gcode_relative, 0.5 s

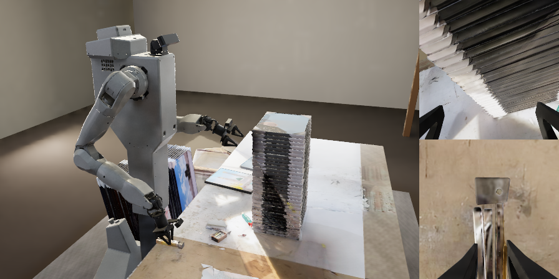R 272 -301 69, 36 4 -93, 4 -100 -2, 27. L 443 258 419, 93 2 -38, -12 -93 -34, 90. Camera 984 -1643 1142, -33 88 -34, 94 35 0

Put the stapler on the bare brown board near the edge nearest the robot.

T1 G91 G1 X1.4 Y-5.9 Z-29.4 A0.1 B0.1 C-0.3 S0.0
T2 G91 G1 X0.0 Y0.0 Z0.0 A0.0 B0.0 C0.0 S89.3
